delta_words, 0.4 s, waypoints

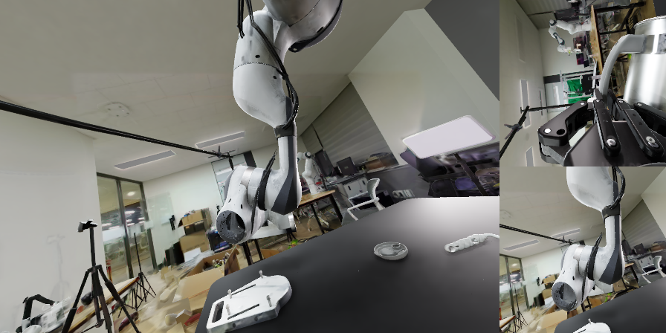R 58 50 633, 34 2 94, -15 99 4, 11. Camera 330, 7 -21 97, 95 32 0

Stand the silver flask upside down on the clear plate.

R left 30 near 40 tipaway 10 ccw 1 tipleft 32 close 11
